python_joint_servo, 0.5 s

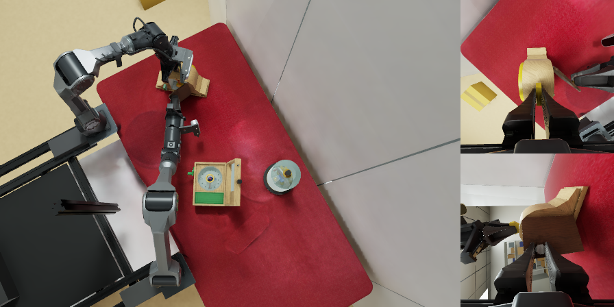R joints 62 138 -77 1 -42 85, 300 232 113, 48 85 -21, -8 -19 -98, 18. L joints 9 100 -73 -10 61 51, 356 318 171, 13 -11 -99, -64 -77 0, 9. Camera 283 -223 1397, 8 14 -99, 88 -48 0
right.servo_j([1.088, 2.400, -1.353, 0.025, -0.734, 1.488])
right.gripper.move(0.018)
left.servo_j([0.163, 1.751, -1.282, -0.167, 1.069, 0.889])
left.gripper.move(0.009)

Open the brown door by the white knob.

right.servo_j([1.064, 2.387, -1.332, 0.025, -0.728, 1.510])
right.gripper.move(0.014)
left.servo_j([0.163, 1.751, -1.283, -0.157, 1.075, 0.891])
left.gripper.move(0.000)
